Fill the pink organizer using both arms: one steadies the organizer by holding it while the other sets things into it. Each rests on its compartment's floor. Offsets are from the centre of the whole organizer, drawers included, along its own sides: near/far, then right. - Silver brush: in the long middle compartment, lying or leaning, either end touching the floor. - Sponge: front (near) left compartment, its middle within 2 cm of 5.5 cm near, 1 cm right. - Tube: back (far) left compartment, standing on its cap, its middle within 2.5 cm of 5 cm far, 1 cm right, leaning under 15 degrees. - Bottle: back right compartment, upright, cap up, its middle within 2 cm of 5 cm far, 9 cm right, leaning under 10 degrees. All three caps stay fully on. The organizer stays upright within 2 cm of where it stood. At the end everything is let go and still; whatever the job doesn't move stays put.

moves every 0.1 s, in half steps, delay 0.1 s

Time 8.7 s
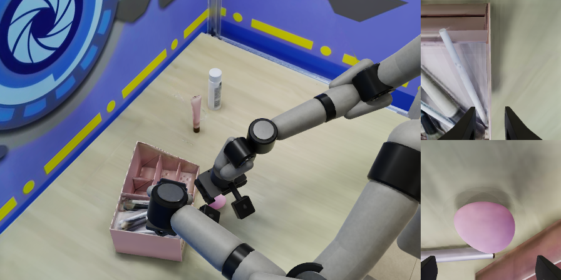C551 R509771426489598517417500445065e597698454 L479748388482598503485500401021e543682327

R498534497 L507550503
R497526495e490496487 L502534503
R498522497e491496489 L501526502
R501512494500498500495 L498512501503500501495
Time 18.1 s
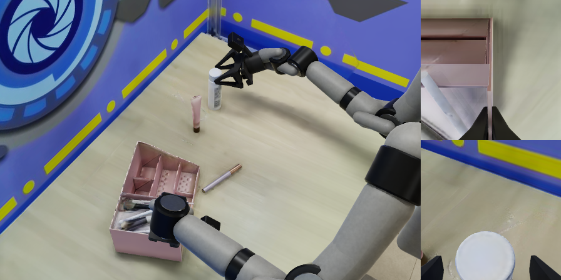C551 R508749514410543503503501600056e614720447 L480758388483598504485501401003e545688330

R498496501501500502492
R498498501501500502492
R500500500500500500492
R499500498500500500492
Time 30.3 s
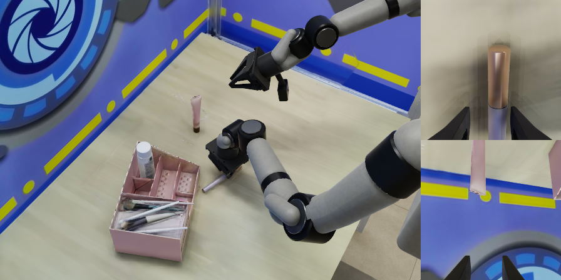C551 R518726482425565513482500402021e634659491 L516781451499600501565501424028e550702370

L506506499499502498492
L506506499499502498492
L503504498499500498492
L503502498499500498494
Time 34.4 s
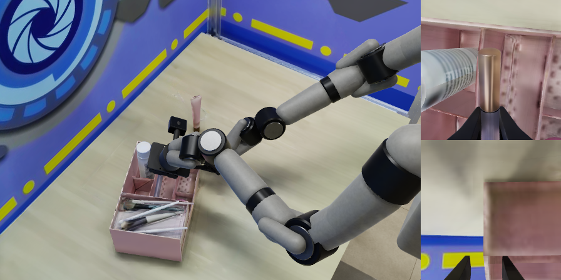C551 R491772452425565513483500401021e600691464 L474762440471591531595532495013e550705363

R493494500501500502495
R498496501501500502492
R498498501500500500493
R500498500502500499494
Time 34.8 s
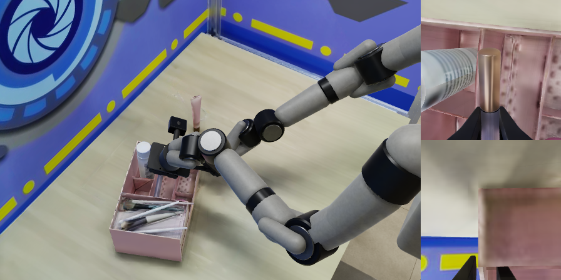C551 R490773452425565512483500401011e598690462 L474762440471591531595532495013e550705363

R500498500502500499495
R500498500500500500495
hold
hold
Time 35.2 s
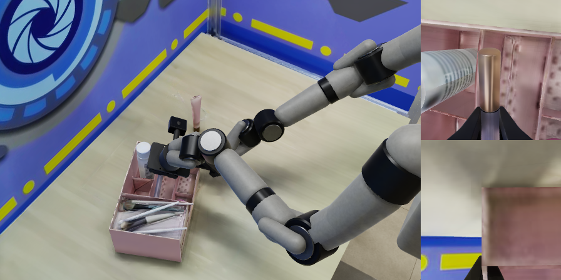C551 R490772452425565513483500401002e598690462 L474762440471591531595532495013e550705363

hold
R501500502500500500506 L502522496
L504546491
L505556492
Re491486496 L505558492
Re488484496 L504542500
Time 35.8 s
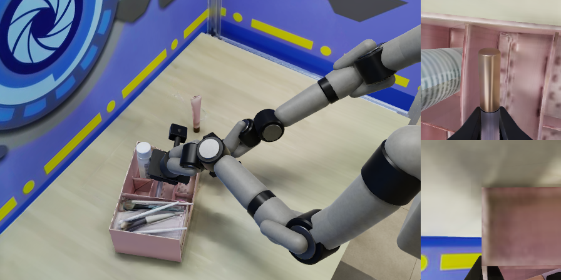C551 R490772451425565513483500401002e598690462 L474770439470590531594533494013e552707364

L501528502
L499514498
L501506497
hold
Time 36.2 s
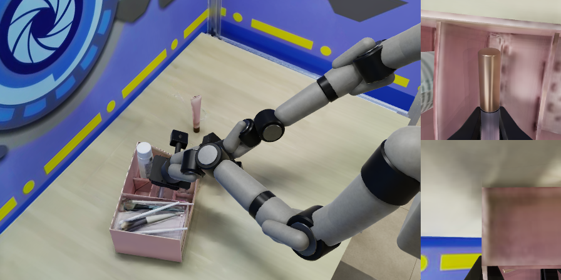C551 R490772451425565513483500401002e597688462 L475774440471590531594532494013e553707366

hold
hold
hold
hold
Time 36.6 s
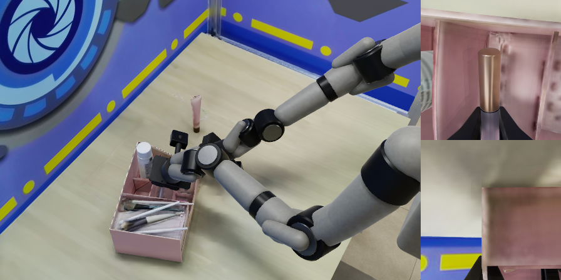C551 R490772452425565512484500401002e597688462 L475775440471590531594532494013e553708366

hold
hold
hold
L499500498502500499514
L499500498502500499509
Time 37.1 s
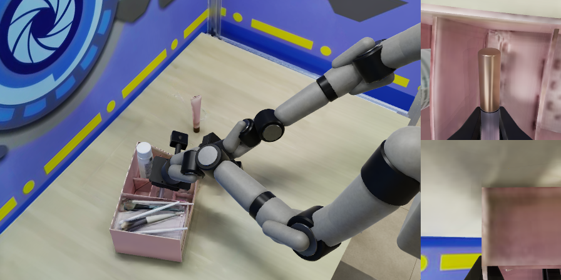C551 R490772452425565513484500401002e597688462 L475775439471591531595532495015e553708366

hold
hold
hold
hold
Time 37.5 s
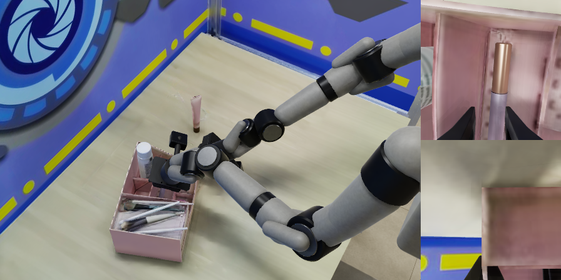C551 R490772452425565513484500401002e597688462 L475775439471590531595532495022e553708366

L501486502
L501474502
L505452508502498499500
L511440514505496497500
L526428545514492492526
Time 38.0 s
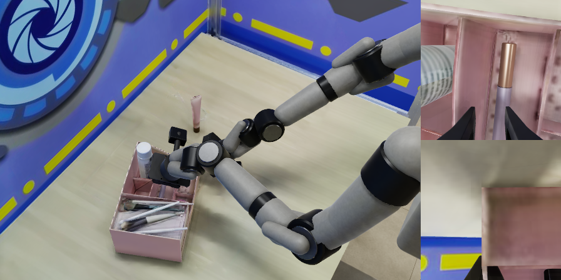C551 R490772452425565513484500401002e597688462 L475769440471590532595532497022e552708365

L537422564520488487526
L553428589530488484514
L560434604533488482500
L560446601532484480500
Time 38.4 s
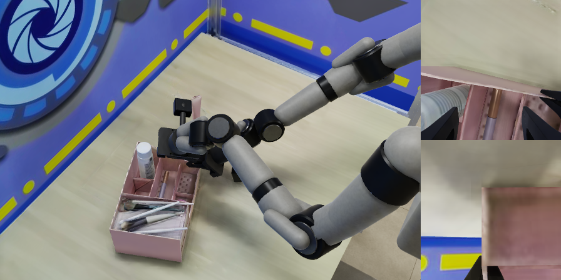C551 R490772452425565513484500401002e597688462 L482754453475586544597523508046e554708368

L555446596532482480500
L554444594533484482500
L551446590532484483500
L538462566522488486500
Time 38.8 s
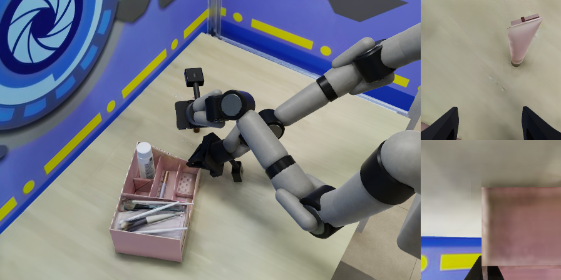C551 R490772452425565513484500401002e597688462 L493743473480577560597507523046e560711380

L527474544515492491500
L509486518507494496500
L502496503
hold
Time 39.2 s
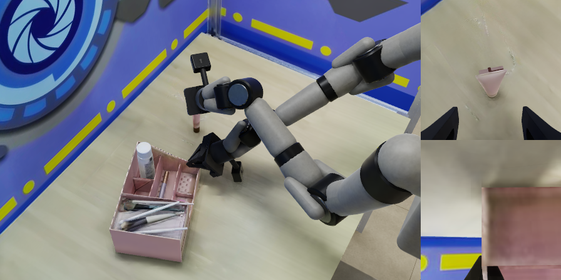C551 R490772452425565513484500401002e597688462 L498738481481573566596500527046e565711387

hold
hold
L496516512
L491534527
L494546539
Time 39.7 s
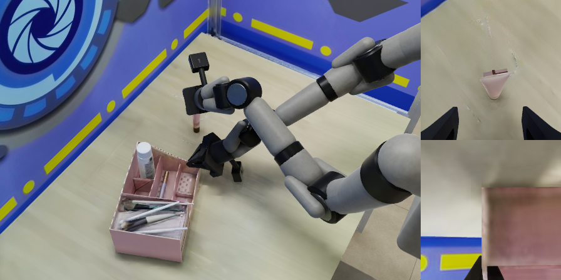C551 R490772452425565513484500401002e597688462 L497740482480572566596500529046e565710388

L492542540
L493528537
L494516532
L496512524
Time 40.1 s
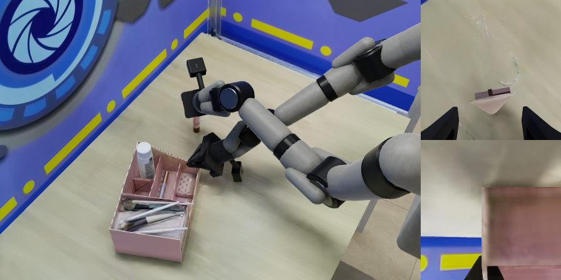C551 R490772452425565513484500401002e597688462 L496749488481573566596499529046e565707394

L494510518
L496504509500500500495
L496498505500500500495
L498496504498500501492
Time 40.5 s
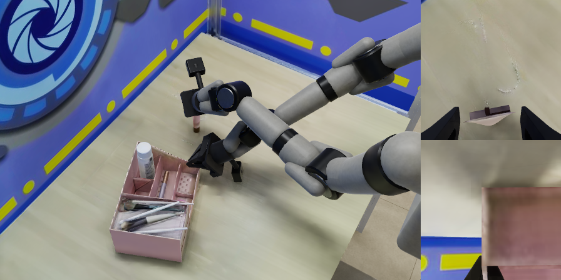C551 R490772452425565513484500401002e597688462 L495752491482573566596498529043e565704397

L498498501498502501492
L498498501499502503492
L500500500499502503492
L501500502500500500492
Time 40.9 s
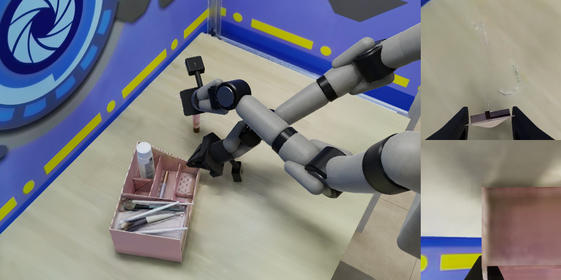C551 R490772452425565513484500401002e597688462 L495751491481573566596498529030e564704398

L500500500500500500492
L500500500500502500492
L500502500500500500495
L501500502500500500495
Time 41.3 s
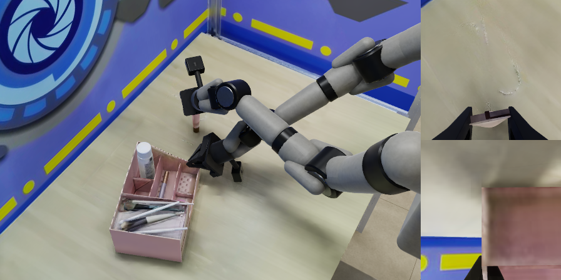C551 R490772452425565513484500401002e597688462 L495751491481573566596498529026e564704398

L500488500500500500506
L500476500
L499468498
L499460503
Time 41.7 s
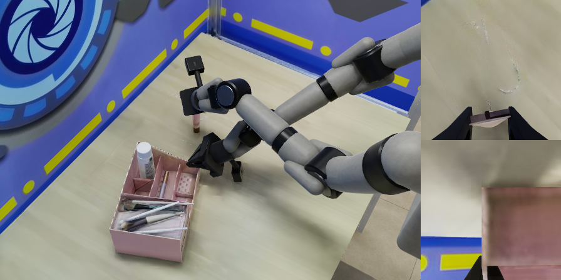C551 R490772452425565513484500401002e597688462 L495750491482573566596498529026e564704397

L498474501
L500488500
hold
hold
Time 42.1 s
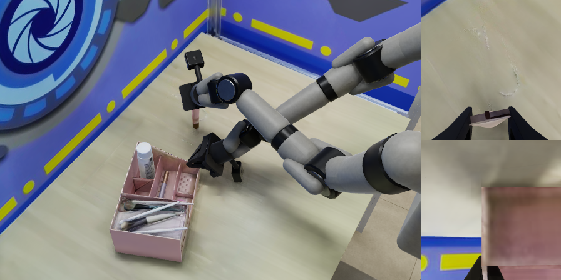C551 R490772452425565513484500401002e597688462 L495746491481573566596499529026e564703397

L501496502
L501496502
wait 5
L500480500
L500460500
L493426493
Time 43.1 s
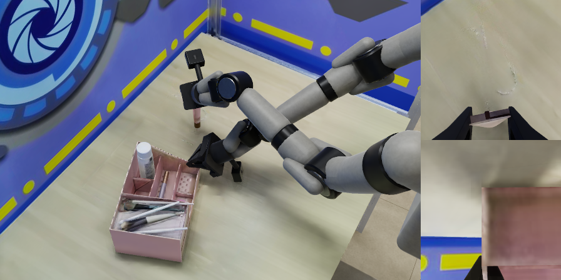C551 R490772452425565513484500401002e597688462 L495744491482573566596497529026e563703397

L486406481
L472402451
L465410428
L455434401
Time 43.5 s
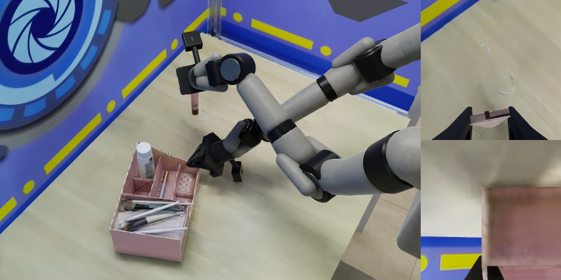C551 R490772452425565513484500401002e597688462 L493725485482573567596498528026e559702392

L454450392
L448464386501498502500
L442468383
L436484382
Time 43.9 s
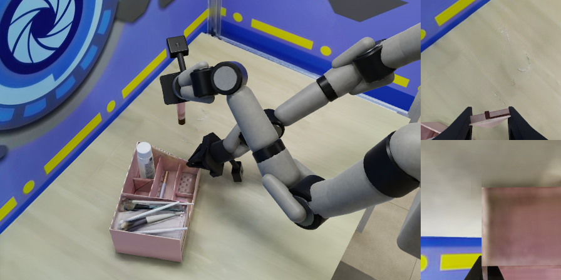C551 R490772452425565513484500401002e597688462 L485714465482572567596499528026e551703378

L437496386
L429510389
L427524394
L435556406500498500500
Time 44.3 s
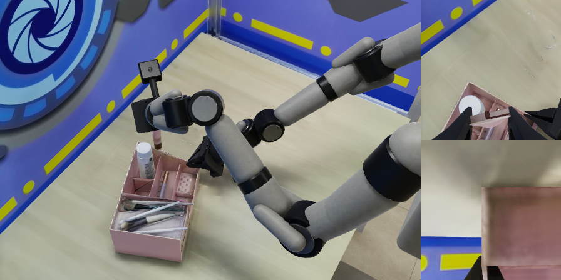C551 R490772452425565513484500401002e597688462 L471712443480571567596500528026e548703365

L442582414
L467612443
L482624467
L494610490
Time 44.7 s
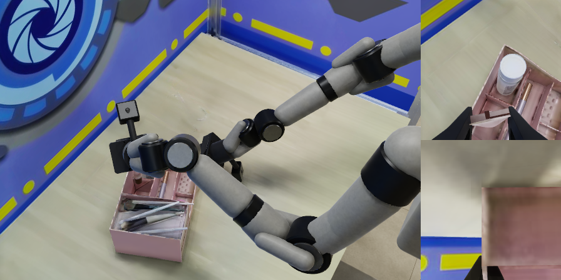C551 R490772452425565513484500401002e597688462 L461728428480572567596500529026e550706359

L499590498
L496564498
L496548498
L496536498
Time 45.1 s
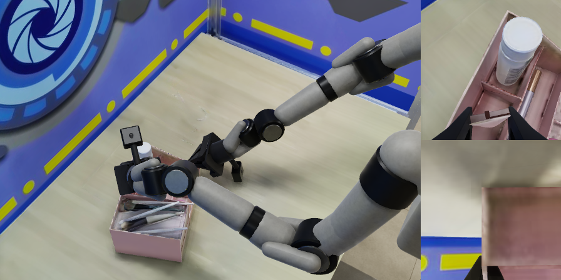C551 R490772452425565513484500401002e597688462 L462745428481572566596499528026e554710361

L495530496
L495526496
L495520496
L496510498
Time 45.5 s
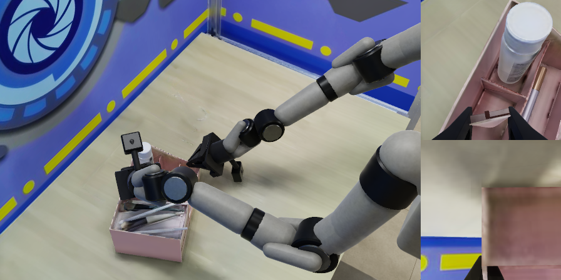C551 R490772452425565513484500401002e597688462 L461750428481572567596499528026e554711362

L495504496
L497506495
L495506496
L495504496
L497504495
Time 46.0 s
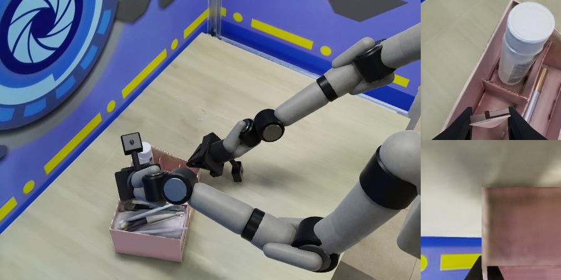C551 R490772452425565513484500401002e597688462 L461750428480572567596500529026e554711362

L498504497
L498504497
L500504496
L501504497
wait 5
L502502499500500500516
L502502499500500500516
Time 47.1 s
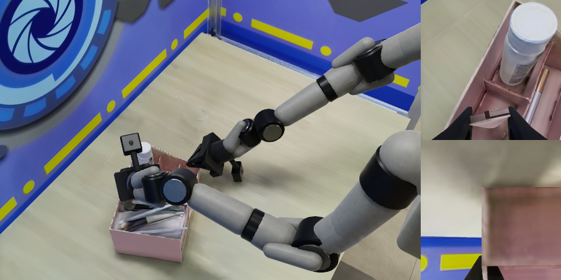C551 R490772452425565513484500401002e597688462 L461750428480571567596500529028e554711362

L500502500502500499510
L497492502
L495488503
L499490506
